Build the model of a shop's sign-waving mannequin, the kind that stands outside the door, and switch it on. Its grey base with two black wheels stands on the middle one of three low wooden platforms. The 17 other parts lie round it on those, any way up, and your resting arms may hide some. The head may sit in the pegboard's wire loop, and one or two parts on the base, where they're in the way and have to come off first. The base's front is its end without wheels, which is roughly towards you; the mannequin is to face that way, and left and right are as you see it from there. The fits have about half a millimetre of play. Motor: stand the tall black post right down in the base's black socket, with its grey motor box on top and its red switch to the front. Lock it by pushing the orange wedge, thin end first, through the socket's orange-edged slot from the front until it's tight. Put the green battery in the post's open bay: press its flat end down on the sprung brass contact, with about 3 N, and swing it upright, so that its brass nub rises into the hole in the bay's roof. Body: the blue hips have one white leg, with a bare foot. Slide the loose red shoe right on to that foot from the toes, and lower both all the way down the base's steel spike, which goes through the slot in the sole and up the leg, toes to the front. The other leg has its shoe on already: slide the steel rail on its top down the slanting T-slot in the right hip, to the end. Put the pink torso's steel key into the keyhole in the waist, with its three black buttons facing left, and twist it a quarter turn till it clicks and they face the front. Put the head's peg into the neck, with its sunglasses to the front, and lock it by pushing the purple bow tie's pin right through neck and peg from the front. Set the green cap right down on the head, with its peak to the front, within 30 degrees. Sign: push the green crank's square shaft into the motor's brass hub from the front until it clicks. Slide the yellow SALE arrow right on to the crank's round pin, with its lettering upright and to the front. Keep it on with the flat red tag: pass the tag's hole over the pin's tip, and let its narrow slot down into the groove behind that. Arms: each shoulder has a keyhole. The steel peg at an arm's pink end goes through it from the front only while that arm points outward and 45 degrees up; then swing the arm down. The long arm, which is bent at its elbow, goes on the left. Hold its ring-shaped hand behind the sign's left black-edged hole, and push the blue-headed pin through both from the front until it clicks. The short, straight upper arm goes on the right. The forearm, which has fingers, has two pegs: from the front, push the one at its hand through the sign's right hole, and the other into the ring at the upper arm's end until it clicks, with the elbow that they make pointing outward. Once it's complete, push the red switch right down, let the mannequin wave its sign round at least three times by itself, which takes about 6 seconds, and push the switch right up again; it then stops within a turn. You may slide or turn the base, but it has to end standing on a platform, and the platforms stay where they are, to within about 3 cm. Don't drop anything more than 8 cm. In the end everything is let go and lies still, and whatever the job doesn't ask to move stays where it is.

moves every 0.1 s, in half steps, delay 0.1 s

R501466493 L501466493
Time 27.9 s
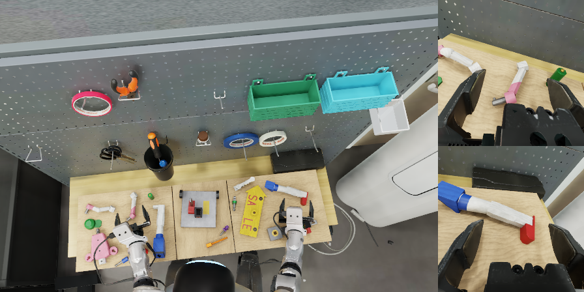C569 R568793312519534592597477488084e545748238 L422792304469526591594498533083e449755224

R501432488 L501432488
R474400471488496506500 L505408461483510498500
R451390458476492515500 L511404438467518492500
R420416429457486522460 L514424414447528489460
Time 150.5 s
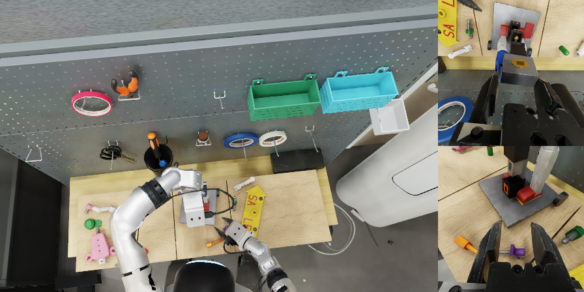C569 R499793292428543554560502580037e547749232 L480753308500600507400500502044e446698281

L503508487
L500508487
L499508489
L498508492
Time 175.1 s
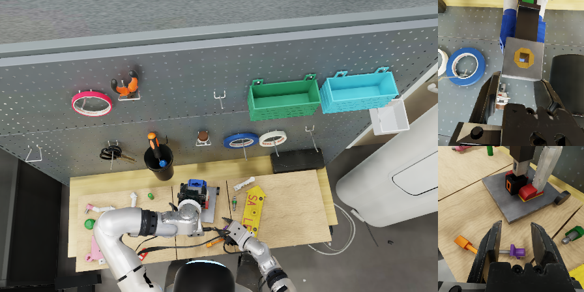C569 R499793292428543554560502580037e547749232 L481751314507570571400503508044e436701277

L491506491
L494506489
L498504492
L502504495
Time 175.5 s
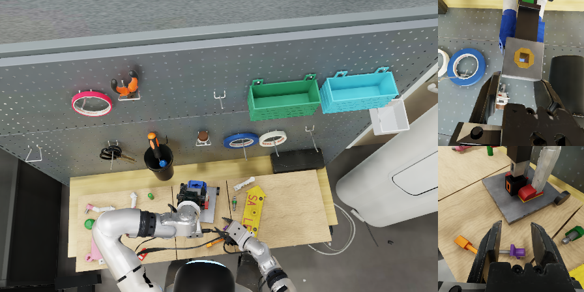C569 R499793292428543554560502580037e547749232 L480751313507570571400502508044e435701277

L506504499
L503506501
L502506504
L499508503
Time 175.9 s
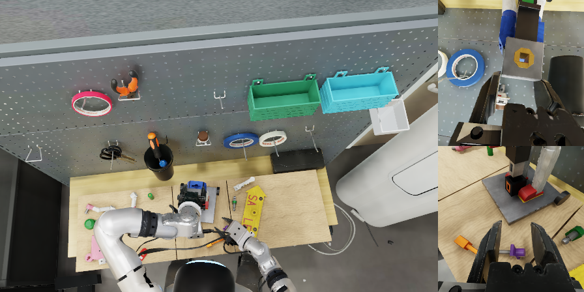C569 R499793292428543554560502580037e547749232 L480751313506570571400501507044e436701277

L497510504
L498510501
L497508499
L496508497
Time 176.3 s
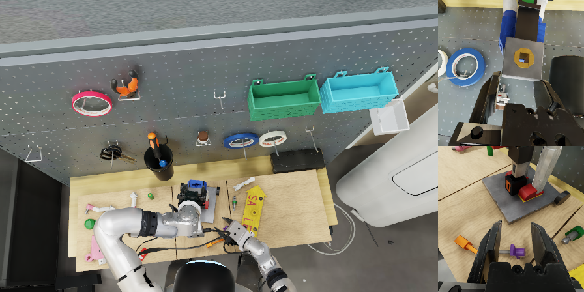C569 R499793292428543554560502580037e547749232 L481752314507570572400502507044e436702277

L496508497
L496508497
L496508497
L496508497
L497506499
L497504499
L497504499
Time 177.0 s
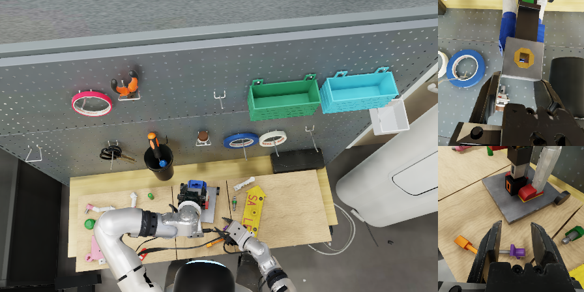C569 R499793292428543554560502580037e547749232 L480752314507570571400502508044e436702277

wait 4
L498492501509500500490
L499482503520500499490
L499482503517500498490
L500484504512500498490
